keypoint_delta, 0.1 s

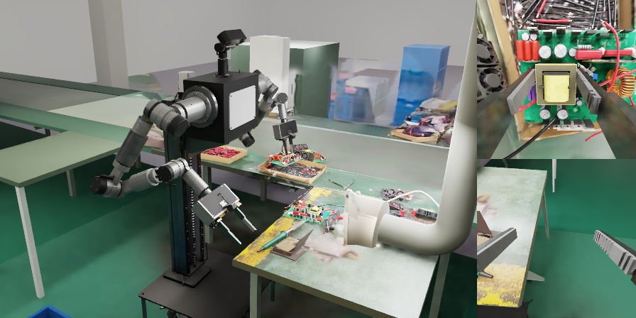R 21 684 1171, 69 61 -39, -49 -1 -87, 92. L 280 758 2171, 19 97 -17, -66 0 -75, 44. Base. Camera 851, 0 34 94, 100 0 0

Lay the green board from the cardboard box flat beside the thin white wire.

R500500500500500500500500500 L501479500529501534471500468 B500500500
